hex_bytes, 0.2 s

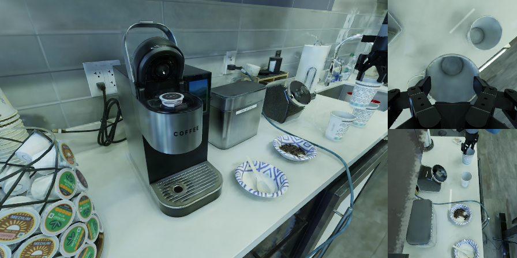R 719 190 764, 0 100 0, 99 0 -16, 66. Camera 435, 0 49 87, 100 -1 0

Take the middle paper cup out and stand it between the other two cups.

800800800800800800397
